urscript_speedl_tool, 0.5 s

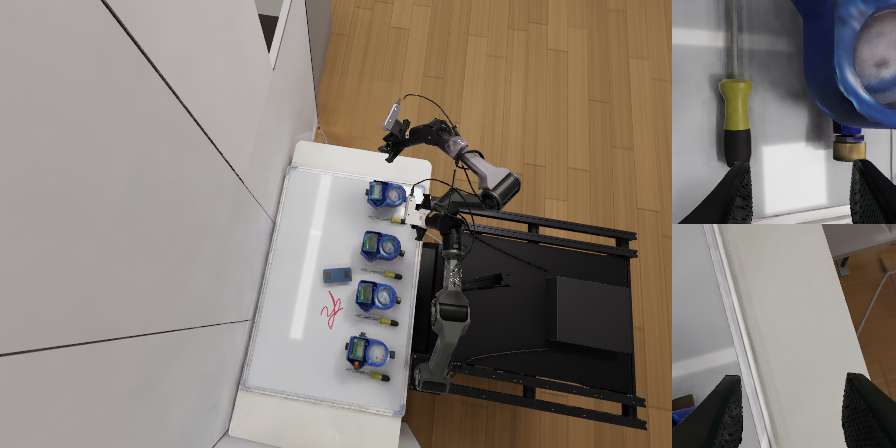R 168 1035 549, -52 82 24, 42 1 91, 38. L 273 1135 320, -32 86 40, 14 -37 92, 38. Camera 1288, 0 97 24, 100 0 0

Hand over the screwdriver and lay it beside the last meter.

speedl(in_tool([0.000, 0.000, 0.000, 0.00, 0.00, 0.00]), a=5) # right
rq_move(159) # right
speedl(in_tool([0.000, 0.000, -0.001, 0.00, 0.00, -0.01]), a=5) # left
rq_move(159) # left
